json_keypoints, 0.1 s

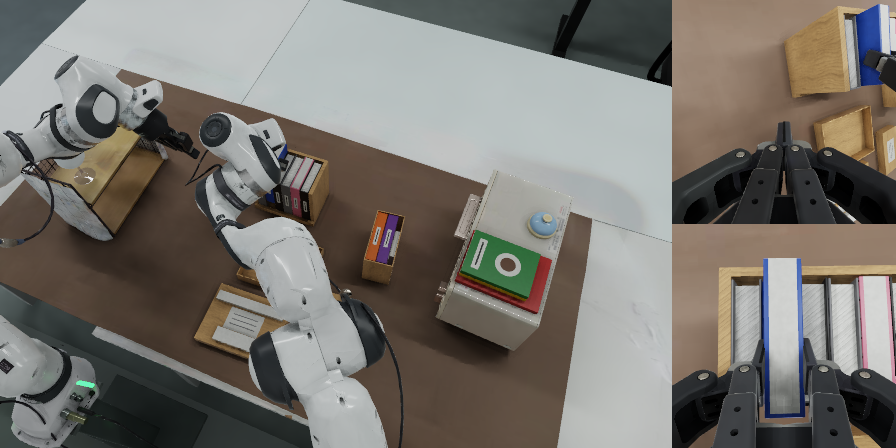R 653 102 173, 48 0 -88, 1 -100 1, 27. L 591 290 201, 21 -50 -84, -14 -87 48, 1. Camera 5 -341 1189, 46 19 -87, 38 -93 0
{"right": {"points": [595.9, 102.7, 278.2, 653.0, 126.1, 172.6, 653.2, 78.8, 172.9]}, "left": {"points": [565.4, 349.8, 302.1, 589.6, 280.9, 206.4, 592.5, 299.1, 196.3]}}

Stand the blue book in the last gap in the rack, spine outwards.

{"right": {"points": [598.0, 102.9, 274.6, 655.2, 113.5, 169.2, 655.3, 93.3, 169.1]}, "left": {"points": [565.4, 349.7, 302.1, 589.5, 280.7, 206.4, 592.5, 299.1, 196.2]}}
